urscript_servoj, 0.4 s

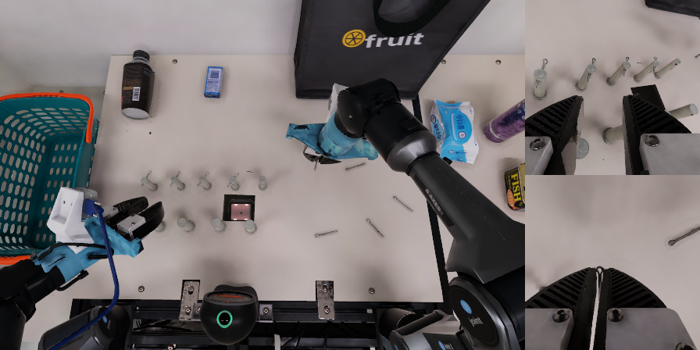R joints 21 102 -77 4 64 34, 330 -132 85, 8 10 -99, -21 -97 -12, 5. L joints 26 50 -14 -66 54 76, 218 196 112, 63 -51 -58, -31 -86 41, 32. Camera 107 -24 691, 29 1 -96, 1 -100 -1
servoj([0.3699, 1.7730, -1.3438, 0.0716, 1.1117, 0.5936]) # right
rq_move(242) # right
servoj([0.4451, 0.8744, -0.2496, -1.1603, 0.9427, 1.3206]) # left
rq_move(169) # left

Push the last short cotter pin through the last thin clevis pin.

servoj([0.5079, 1.7795, -1.4328, 0.0647, 1.1337, 1.0939]) # right
rq_move(252) # right
rq_move(167) # left
